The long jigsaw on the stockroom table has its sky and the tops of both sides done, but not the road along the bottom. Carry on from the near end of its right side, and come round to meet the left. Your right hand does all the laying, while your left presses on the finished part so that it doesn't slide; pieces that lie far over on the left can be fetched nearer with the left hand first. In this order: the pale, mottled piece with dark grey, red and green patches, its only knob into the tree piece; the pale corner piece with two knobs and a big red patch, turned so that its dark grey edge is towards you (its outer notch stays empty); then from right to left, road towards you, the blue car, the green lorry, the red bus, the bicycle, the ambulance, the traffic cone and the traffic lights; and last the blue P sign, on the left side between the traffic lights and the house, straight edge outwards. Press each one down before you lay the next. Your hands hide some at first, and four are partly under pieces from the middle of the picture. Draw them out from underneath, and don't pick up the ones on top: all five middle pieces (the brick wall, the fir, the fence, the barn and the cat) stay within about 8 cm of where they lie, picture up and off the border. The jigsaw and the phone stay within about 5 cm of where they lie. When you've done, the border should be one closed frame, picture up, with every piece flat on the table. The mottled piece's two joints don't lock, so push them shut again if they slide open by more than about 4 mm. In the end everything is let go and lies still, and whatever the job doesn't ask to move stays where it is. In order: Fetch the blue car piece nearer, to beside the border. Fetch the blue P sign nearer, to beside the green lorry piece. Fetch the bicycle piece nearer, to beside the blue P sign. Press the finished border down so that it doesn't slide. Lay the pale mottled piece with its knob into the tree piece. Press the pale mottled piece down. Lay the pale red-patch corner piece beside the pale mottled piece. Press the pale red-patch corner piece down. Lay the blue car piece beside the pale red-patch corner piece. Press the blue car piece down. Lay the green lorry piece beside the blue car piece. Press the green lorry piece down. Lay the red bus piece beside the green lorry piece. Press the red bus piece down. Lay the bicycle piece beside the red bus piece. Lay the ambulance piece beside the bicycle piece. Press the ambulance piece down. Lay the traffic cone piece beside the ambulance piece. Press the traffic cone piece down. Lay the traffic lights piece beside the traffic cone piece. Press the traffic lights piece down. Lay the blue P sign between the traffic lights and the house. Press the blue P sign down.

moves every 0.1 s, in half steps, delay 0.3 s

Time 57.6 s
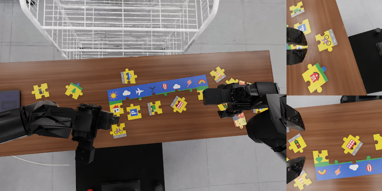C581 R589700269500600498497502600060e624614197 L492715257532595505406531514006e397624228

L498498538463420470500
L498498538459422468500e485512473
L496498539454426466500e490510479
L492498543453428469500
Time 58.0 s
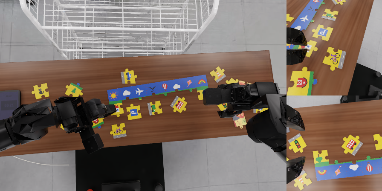C581 R589700269500600498497502600060e624614197 L492715264549587507426546451006e390629218

L490500543448430467500
L492498541451438469500
L492500541453444472500
L497504530464460477500
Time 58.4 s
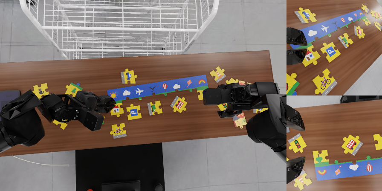C581 R589700269500600498497502600060e624614197 L492715270565575508475532409006e388633213

L496512524474472482500e510510503
L498514516487484491500e507504505
L499514508
L502512504
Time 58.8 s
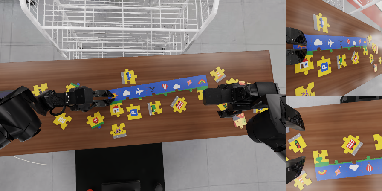C581 R589700269500600498497502600060e624614197 L491715276574566511509506401006e389637210

L500514502
L500510502
hold
hold
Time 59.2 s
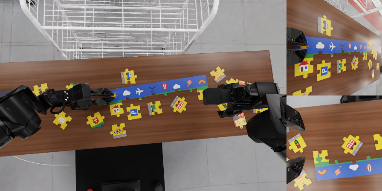C581 R589700269500600498497502600060e624614197 L490718278576564512516499401006e391638211

hold
hold
hold
L502502500
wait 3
L498514500
L500516500
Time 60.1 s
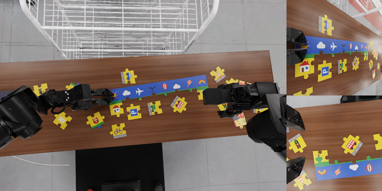C581 R589700269500600498497502600060e624614197 L491719278576564512516499401006e391639211

L500514498
L496514496
L495514494
L493512495
L493512495
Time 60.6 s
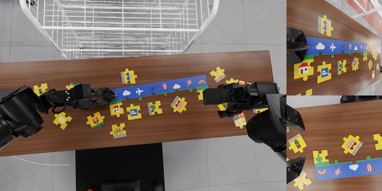C581 R589700269500600498497502600060e624614197 L491720278577563513516500401006e392639211

L493512495
L493512495
L493512495
L493512495
L493514495
L493514495
L493514495
L493512495
L493512495
L493510495
L493510495
R511506493500514500500 L493508495
R523514488500528500500 L495508494
R540524478498548498500 L495508494
R549528471498562500500 L495510494
R559534466500574500500 L495510494
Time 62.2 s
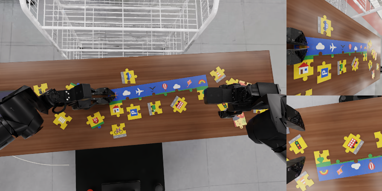C581 R591701269499600499504502600060e624614196 L492720279577563513516500401006e392639211

R569538463500582498500 L493510495
R570542459498584500500 L493510495
R570542459498584502500 L493510495
R567536463498578502500 L495512494
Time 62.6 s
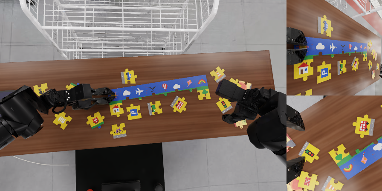C581 R602707263499600499549501587060e624616193 L492720279577563513516500401006e392639211

R559528466500572502500 L495512494
R544524476500556500500 L493512495
R539520484500542498500e507482507 L493512495
R526516495500526498500 L493512495
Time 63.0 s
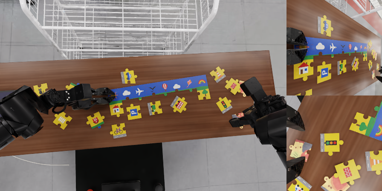C581 R616714256498600499588502547060e621626188 L492720279577563513516500401006e392639211

R516512502500510498500 L493512495
R500506504 L493512495
Re504492502 L493512495
Re504490500 L493512495
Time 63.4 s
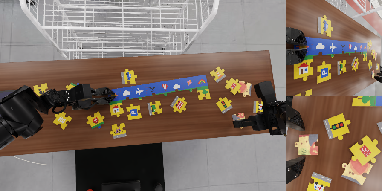C581 R622719253498600499597502524060e622626188 L492720279577563513516500401006e392639211

L493512495
L493512495
L493512495
L493514495
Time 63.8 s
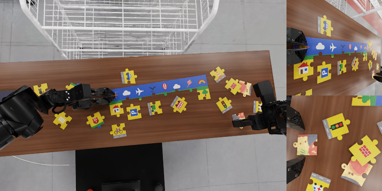C581 R621719253498600499597502524060e622625189 L492720279577563513516500401006e392639211

L493514495
L493512495
L493512495
L493512495
L493510495
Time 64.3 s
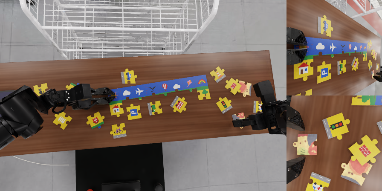C581 R621719253498600499597502524060e622625189 L492720279577562513516500401006e392639211

R502506500 L493510495
R502510502 L493510495
R502512500 L495510494
R500512500e506484503 L495510494
R498510498e509478505 L493510495
R508504499 L493510495
R504502498 L493508495
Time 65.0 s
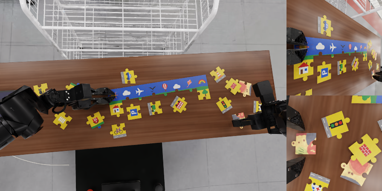C581 R621721253498600499597502524060e622625189 L492720279577563513516500401006e392639211

R500502500 L495508494
Re506480503 L495508494
R500502500e509474505 L493508495
R506502497 L493510495
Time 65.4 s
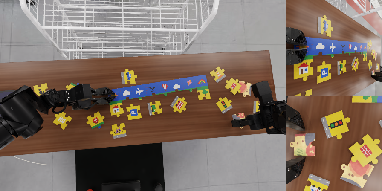C581 R622722253498600499597502524060e623622190 L492720279577563513516500401006e392639211

R504502498 L495510494
R502504498 L495510494
R502504498 L493512495
R500500500 L493512495
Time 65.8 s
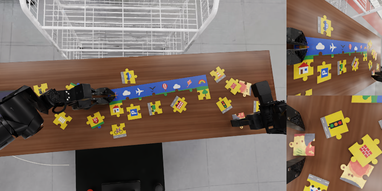C581 R621722253498600499597502524060e624619191 L492720279577563513516500401006e392639211

L493512495
L493512495
L493514495
L493514495
L493514495
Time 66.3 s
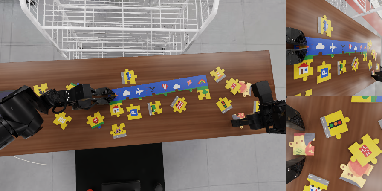C581 R622722253498600499597502524060e624619191 L492720279577563513516500401006e392639211

L493512495
R502502498 L493512495
R504502496 L493510495
R504502496 L493510495
R502502496e506480503 L493510495
R500500496500500500494e507476505 L495510494
R502500496500500500494 L495508494
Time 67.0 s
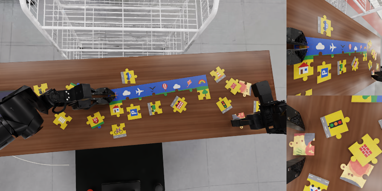C581 R622722253498600499597502524060e624619191 L492720279577563513516500401006e392639211

R500500498500500500491 L493508495
R500500498500500500493 L493508495
R498500498500500500488 L493510495
R498500496500500500489 L493510495
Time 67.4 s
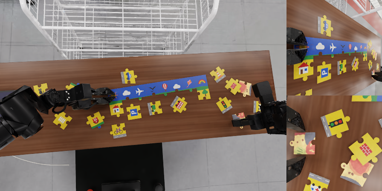C581 R622722253499600500597501524056e624616191 L492720279577563513516500401006e392639211

R500498496500500500491e505476508 L493512495
R498494500500500500494e507470507 L493512495
R500488500500500500494 L493512495
R502482502500500500494 L493514495
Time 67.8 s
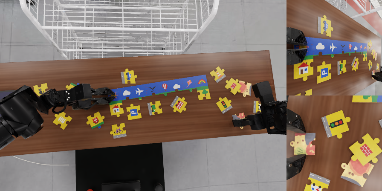C581 R622722253499600499597502524050e625616192 L492720279577563513516500401006e392639211

R504482504502500500504 L493514495
R500484504 L493514495
R500490504 L493512495
R500494504 L493512495
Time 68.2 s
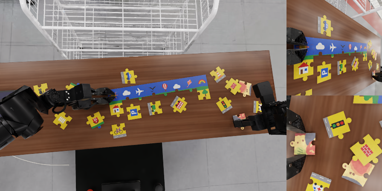C581 R622720252499600499597502524050e625613192 L492720279577563513516500401006e392639211

R500496502 L493512495
R500496502 L493510495
R500496502 L493510495
R500496502 L493510495
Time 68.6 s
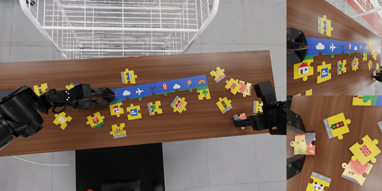C581 R622719253498600499597502524050e626611192 L492720279577562513516500401006e392639211

L493508495
L493508495
L493508495
L493510495
R492486505500484500500 L493512495
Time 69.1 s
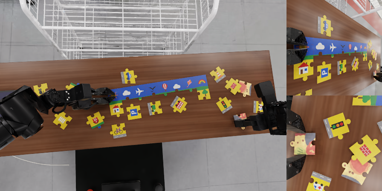C581 R622719253498600499597502524050e626610192 L492720279577563513516500401006e392639211

R487474507500468500500 L493512495
R475478515500444500500 L493514495
R467492513500426500500 L493514495
R451500513500410502500 L493514495
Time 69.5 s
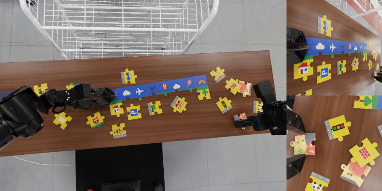C581 R621717253498600499595502531050e626609192 L492720279577563513516500401006e392639211

R453500511498402500500 L493512495
R453502509498400500500 L493512495
R455504510498402500500 L493512495
R461504510498402500500 L493510495
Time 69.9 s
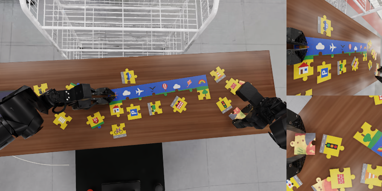C581 R615715258499600500563501577050e627604193 L492720279577562513516500401006e392639211

R459504510498404500500 L493510495
R463502514498404500500 L493510495
R462502518500404500500 L493508495
R464502522500404500500 L493508495
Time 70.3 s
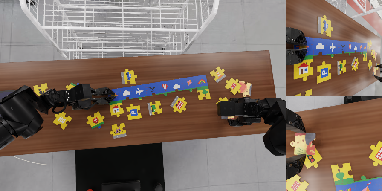C581 R606715261500600499495501600050e627604192 L492720279577563513516500401006e392639211

R460502522500404500500 L493510495
R460500526502404500500 L493510495
R461498528502404500500 L493512495
R463500528500412500500e461558556 L493512495
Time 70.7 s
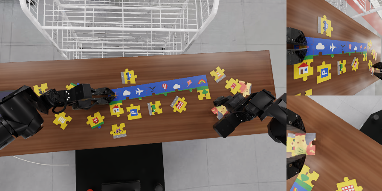C581 R597715263501600499429502571050e625612195 L492720279577563513516500401006e392639211

R463504528500420502500e459548556 L493512495
R468514523502440504500 L493514495
R478520518502456502500 L493514495
R487518507500478500500 L493514495
